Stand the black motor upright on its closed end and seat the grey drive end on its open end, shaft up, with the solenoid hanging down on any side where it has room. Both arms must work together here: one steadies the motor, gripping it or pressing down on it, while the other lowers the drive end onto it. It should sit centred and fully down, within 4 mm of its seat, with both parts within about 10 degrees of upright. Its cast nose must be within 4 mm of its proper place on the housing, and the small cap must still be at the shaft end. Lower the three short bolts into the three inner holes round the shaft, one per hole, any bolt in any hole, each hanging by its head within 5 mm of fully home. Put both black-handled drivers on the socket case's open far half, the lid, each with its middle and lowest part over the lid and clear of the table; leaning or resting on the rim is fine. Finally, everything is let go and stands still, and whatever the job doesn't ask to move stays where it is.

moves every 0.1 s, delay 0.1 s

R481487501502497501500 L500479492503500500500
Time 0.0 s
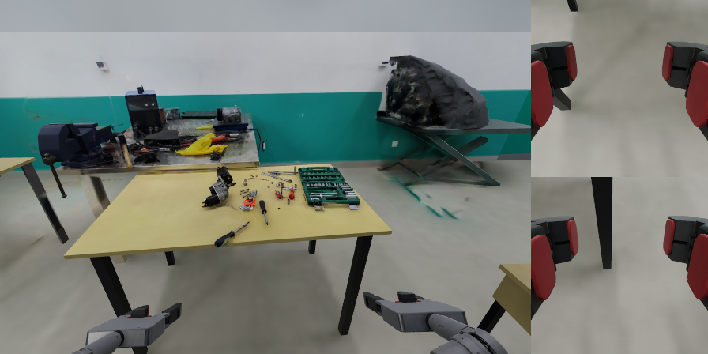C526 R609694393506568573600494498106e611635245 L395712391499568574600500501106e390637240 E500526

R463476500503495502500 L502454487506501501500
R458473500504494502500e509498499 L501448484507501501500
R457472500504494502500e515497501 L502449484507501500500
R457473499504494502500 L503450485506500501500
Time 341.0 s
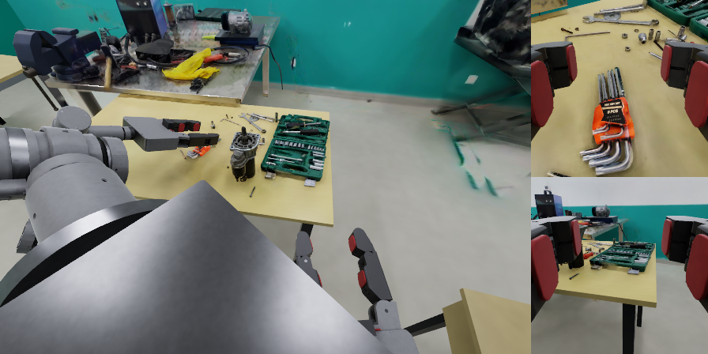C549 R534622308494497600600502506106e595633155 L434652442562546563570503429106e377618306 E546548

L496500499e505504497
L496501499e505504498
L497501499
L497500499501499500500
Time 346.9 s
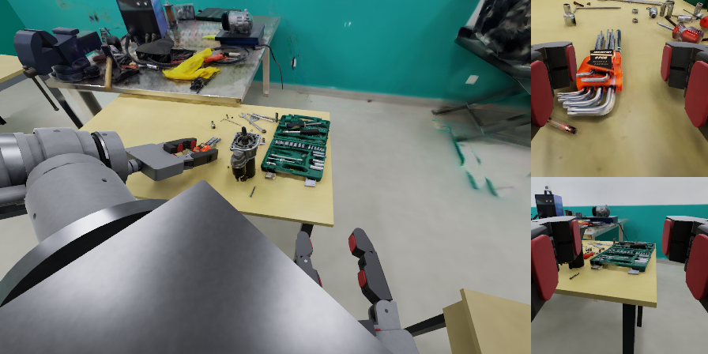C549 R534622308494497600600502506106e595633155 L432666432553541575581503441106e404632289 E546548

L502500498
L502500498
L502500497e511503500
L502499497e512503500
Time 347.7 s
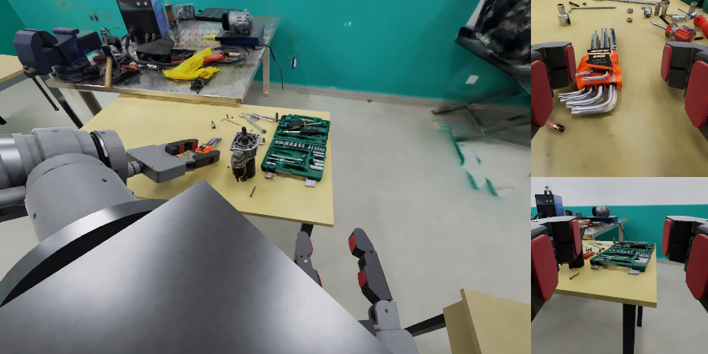C549 R534622308494497600600502506106e595633155 L434666430553541575581504441106e408633288 E546548

L502500498e511502500
L502500498e512503501
L502499497
L503499497
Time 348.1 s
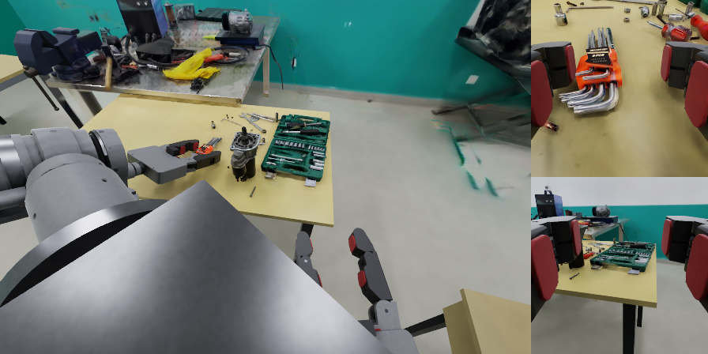C549 R534622308494497600600502506106e595633155 L435667429553541575581504441106e411634288 E546548

L503500497
L502500497
L502500497e511502500
L502500498e513502501
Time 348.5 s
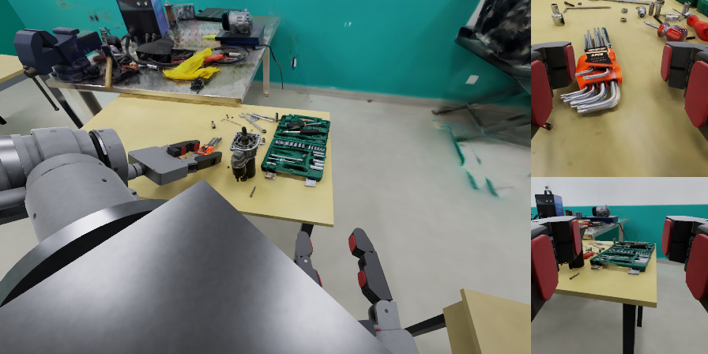C549 R534622308494497600600502506106e595633155 L436666428553541575581504441106e412634287 E546548

L503500498
L502499499
L500500499
hold
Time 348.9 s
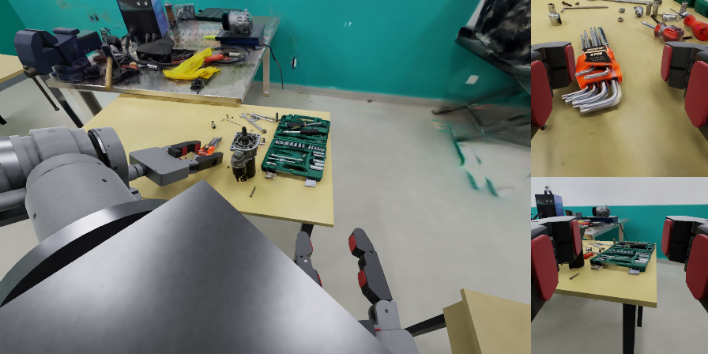C549 R534622308494497600600502506106e595633155 L437666428553541575581504441106e415635288 E546548

hold
L499500499
L498501498
L498502498
L498502498
L498501498e508501502
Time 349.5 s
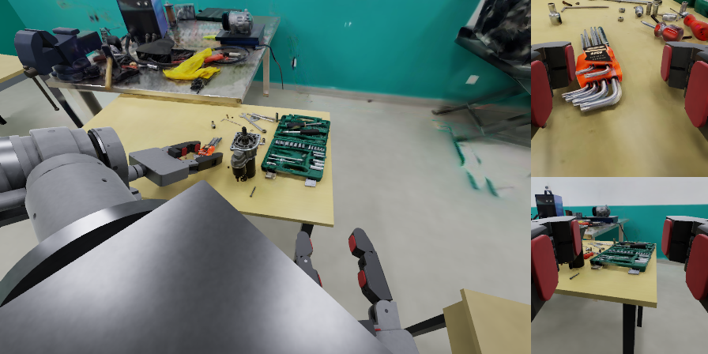C549 R534622308494497600600502506106e595633155 L437667427553540575581504441106e416635287 E546548

L497501497e509502503
L497501497
L498501497
L497501497
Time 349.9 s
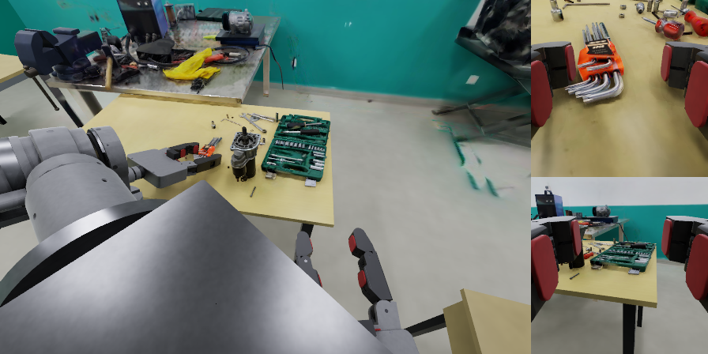C549 R534622308494497600600502506106e595633155 L436667426552541575581504441106e417635288 E546548

L497500497
L498499497e507501502
L498500497e508501503
L497500498
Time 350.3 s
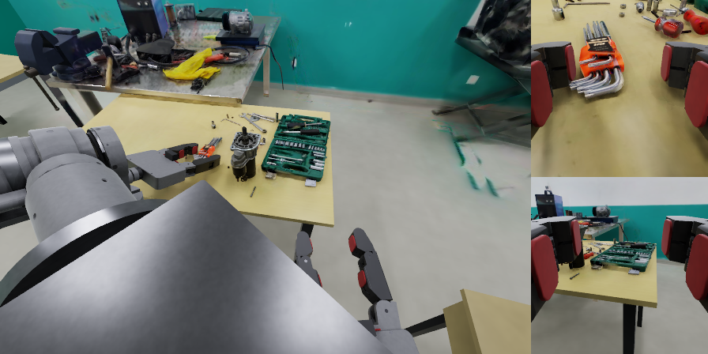C549 R534622308494497600600502506106e595633155 L435667425553540575581504441106e418635288 E546548

L497500498
L497500497
L497499497
L497500497e506501502
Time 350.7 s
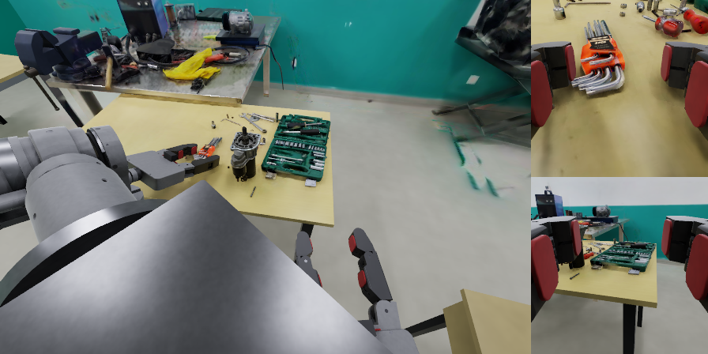C549 R534622308494497600600502506106e595633155 L434667424553540575581504441106e418635288 E546548

L498500497e508501503
L498500497
L497500497
L497500497
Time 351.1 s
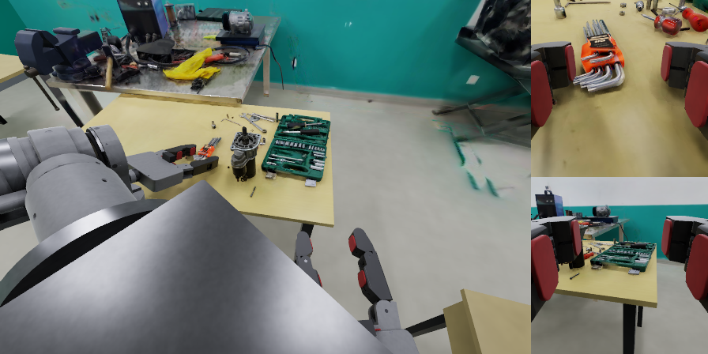C549 R534622308494497600600502506106e595633155 L433667423553540575581504441106e420635289 E546548

L497500497
L497500497e506501502
L499500498e507501503
hold
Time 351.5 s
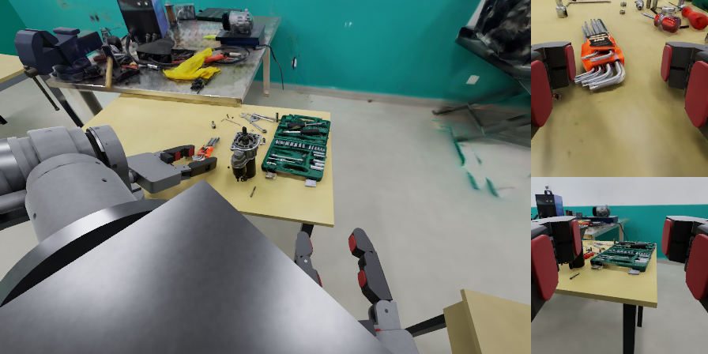C549 R534622308494497600600502506106e595633155 L432667422553540575581504441106e420635289 E546548

hold
hold
L498489500
L496478500
L505475502503503497500
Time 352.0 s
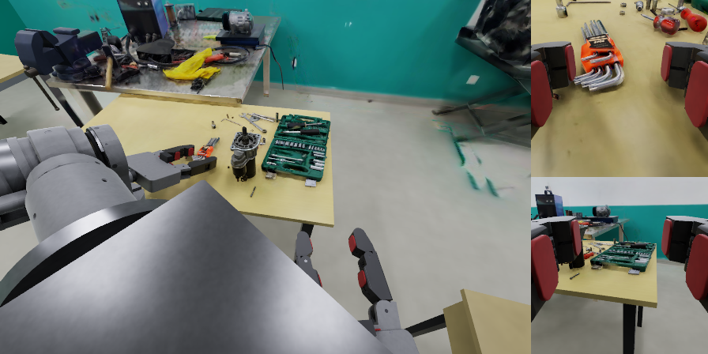C549 R534622308494497600600502506106e595633155 L432665421553541575581503441106e419636290 E546548

L515476505506507495500
L521478506507509494500e492501518
L525478507508510493500e494501522
L515486504505506496500
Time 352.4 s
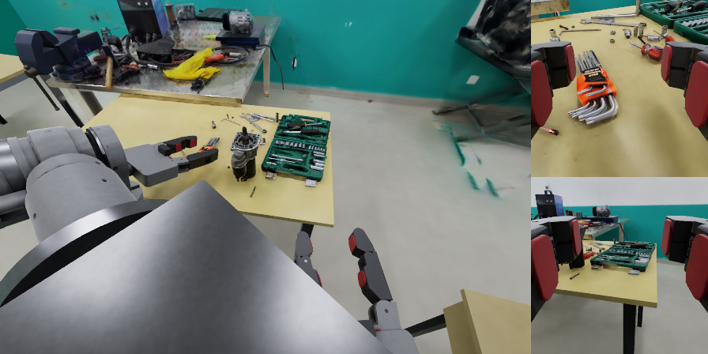C549 R534622308494497600600502506106e595633155 L437656423562530572575503434106e415636294 E546548

L504494502
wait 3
B497501506
B496502512
B494504517
B493505518
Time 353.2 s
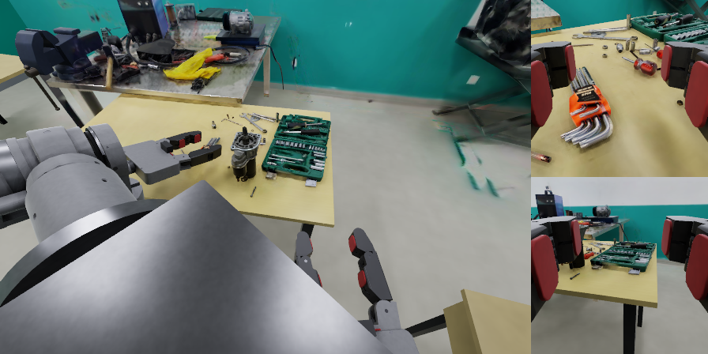C549 R534622308493497600600502507106e595633155 L439653424566526571573504431106e414636297 E546548

B492506521
B491506522
B491506522
B491506522
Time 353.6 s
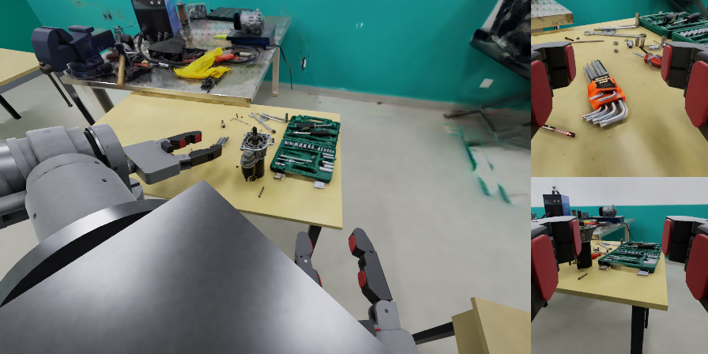C548 R534618307494497600600502506106e594629153 L441649424566526570572504431106e414632298 E546548

B492506523
B492506523
B492506523
B491507523
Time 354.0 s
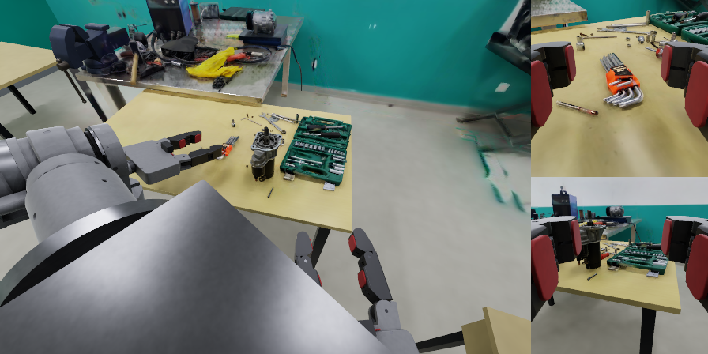C549 R533619313496497600600502505106e592630158 L442650431567526569571504430106e413633305 E546548

B491507523
B491507522
B492506522
B492506522
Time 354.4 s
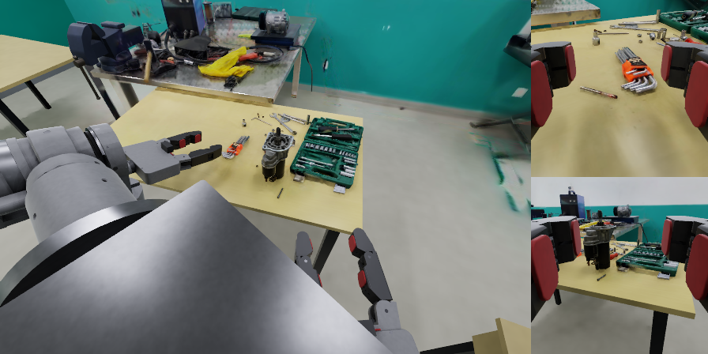C548 R535618308494497600600502506106e595630155 L442649425566526570572504431106e415632299 E546548

B492506523
B492506523
B491507523
B491507523
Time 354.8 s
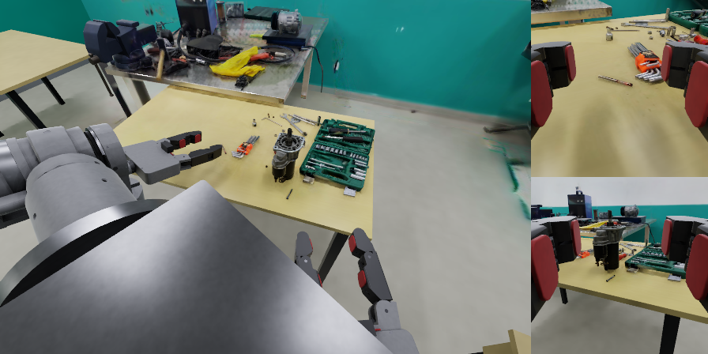C549 R532621307494497600600502506106e593632154 L438652424566526570572504431106e412635297 E546548

B491507523
B491506523
B492506522
B492506522
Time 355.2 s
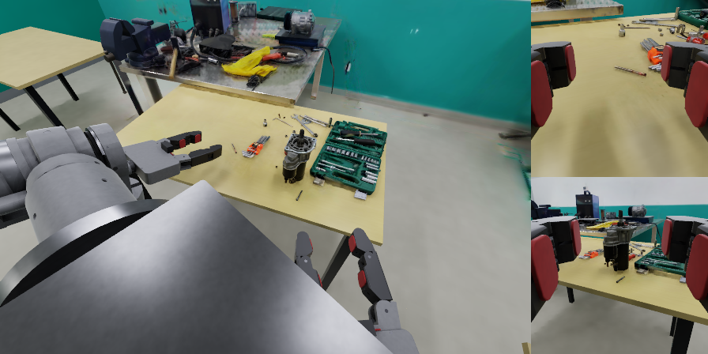C548 R535616308494497600600502506106e595628155 L442647426566526570572504431106e415630299 E546548

B492506522
B492507523
B492507523
B491507523
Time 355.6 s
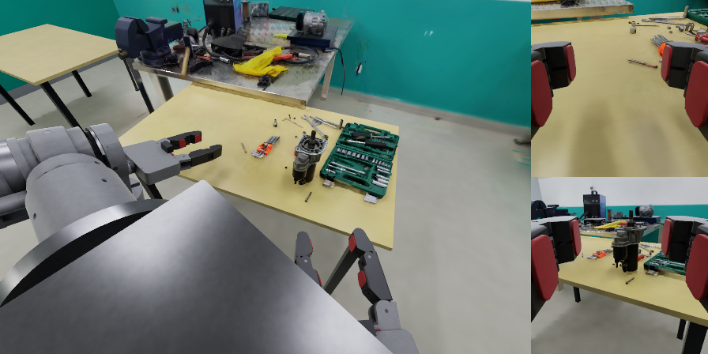C548 R533618306495497600600502506106e593630153 L441649424566526570572504430106e413633297 E546548

B491507523
B491506523
B492506523
B492506523
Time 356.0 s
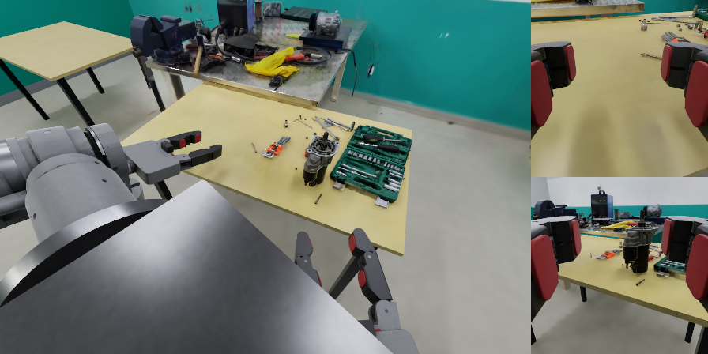C548 R535618307495497600600502505106e594629153 L443648425567526570571504430106e415632299 E546548

B492507523
B492507522
B491507522
B491507522
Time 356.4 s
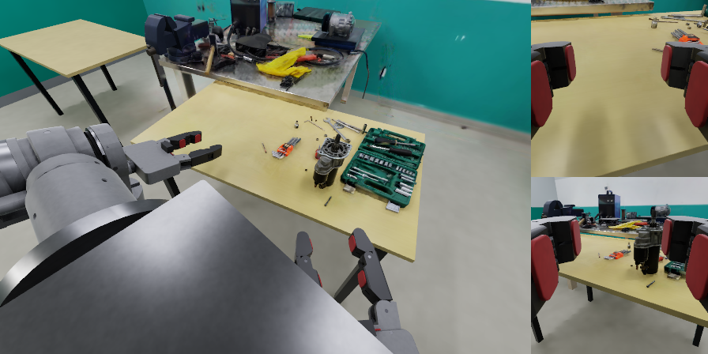C548 R535614307495497600600502505106e595625153 L443645425567526570572504430106e415628298 E546548

B491507523
B492507523
B492507523
B492506523
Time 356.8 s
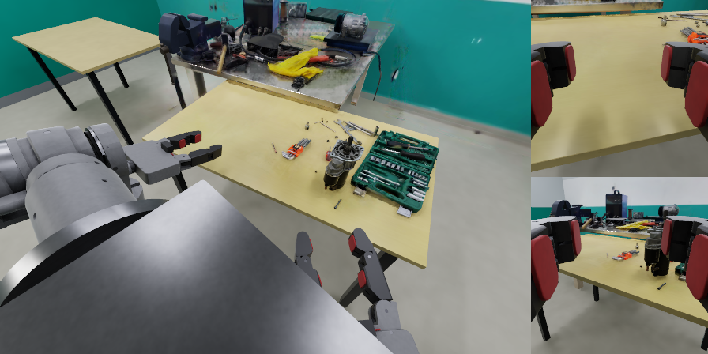C548 R539619313495497600600502505106e599631159 L447650431567526570572504430106e419633304 E546548

B492507523
B492507523
B492507523
B492507522
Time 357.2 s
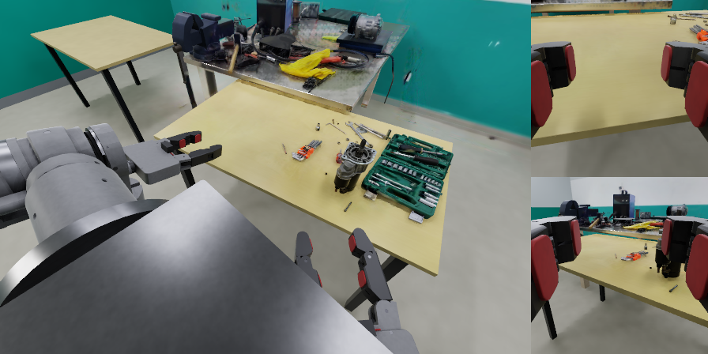C548 R535617310494497600600502506106e595628156 L442648428566526570572504430106e415631301 E546548

B491507522
B491507522
B491507523
B492507523
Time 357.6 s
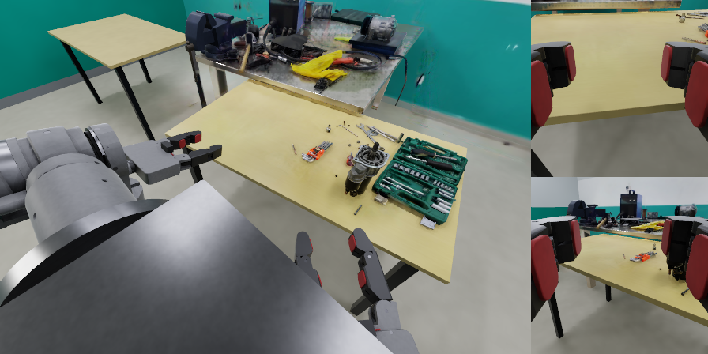C548 R534618309495497600600502505106e594630155 L442649427567526570571504430106e414633300 E546548

B494505517
B495503511
B497502507
hold
